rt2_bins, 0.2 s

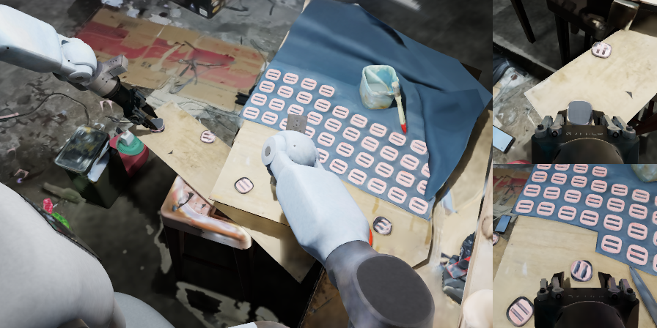R 607 -44 41, 44 25 -87, 49 -87 0, 59. L 520 381 -48, 37 -34 -86, -69 -73 0, 42. Camera 74 -363 963, 42 37 -83, 66 -75 0

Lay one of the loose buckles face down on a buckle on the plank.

0 128 128 128 128 128 128 113 128 128 128 128 128 128 113
